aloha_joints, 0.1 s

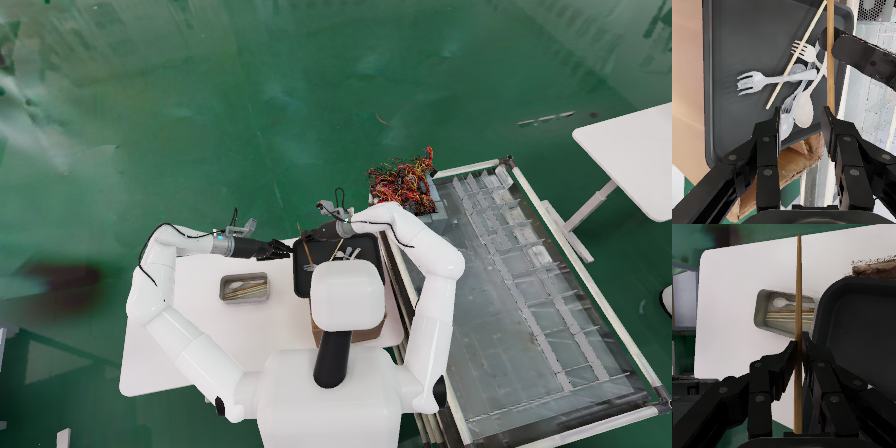R joints 124 -72 -90 58 -62 -59 117, 544 88 428, 25 64 -73, 22 -77 -60, 5. L joints -129 42 110 -46 29 81 -97, 483 138 436, 21 -73 -65, 14 -64 76, 30. Camera -107 -27 1581, 52 0 -85, -3 -100 -2
[-2.258, 0.734, 1.914, -0.809, 0.503, 1.411, -1.692, 0.32, 2.163, -1.252, -1.568, 1.012, -1.079, -1.033, 2.051, 0.05]

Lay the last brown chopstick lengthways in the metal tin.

[-2.266, 0.710, 1.912, -0.871, 0.486, 1.369, -1.748, 0.32, 2.164, -1.252, -1.569, 1.012, -1.079, -1.033, 2.051, 0.00]
